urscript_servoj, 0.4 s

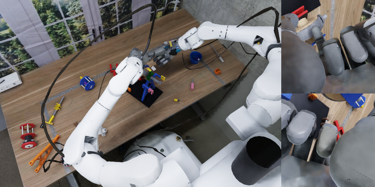R joints 25 -71 -93 -107 107 -38 -11, 561 -123 204, -2 95 -30, -26 28 92, 86, tips -72 -105 237, -71 -209 236, -24 -130 145, -1 -129 144, 15 -131 138. L joints 6 39 51 -126 46 -6 -64, 498 -17 267, 26 25 -93, 77 -63 5, 27, tips -55 150 221, -55 186 221, -26 152 124, -7 162 127, 13 158 114. Camera -15 290 1093, 42 -27 -87, -54 -84 0
servoj([0.4281, -1.2389, -1.6169, -1.8591, 1.8612, -0.6587, -0.1855]) # right
rq_move(24) # right
set_thumb([-0.072, -0.105, 0.237]) # right
set_index([-0.071, -0.209, 0.236]) # right
set_middle([-0.024, -0.130, 0.145]) # right
set_ring([-0.001, -0.129, 0.144]) # right
set_little([0.015, -0.131, 0.138]) # right
servoj([0.0982, 0.6817, 0.8860, -2.2017, 0.8100, -0.1064, -1.1189]) # left
rq_move(181) # left
set_thumb([-0.055, 0.150, 0.221]) # left
set_index([-0.055, 0.186, 0.221]) # left
set_middle([-0.026, 0.152, 0.124]) # left
set_ring([-0.007, 0.162, 0.127]) # left
set_little([0.013, 0.158, 0.114]) # left

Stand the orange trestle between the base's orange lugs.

servoj([0.4253, -1.2409, -1.6194, -1.8606, 1.8582, -0.6582, -0.1873]) # right
rq_move(18) # right
servoj([0.1407, 0.7877, 0.8854, -2.2651, 0.8435, 0.1042, -1.1384]) # left
rq_move(174) # left
set_thumb([-0.055, 0.151, 0.221]) # left
set_index([-0.055, 0.185, 0.221]) # left
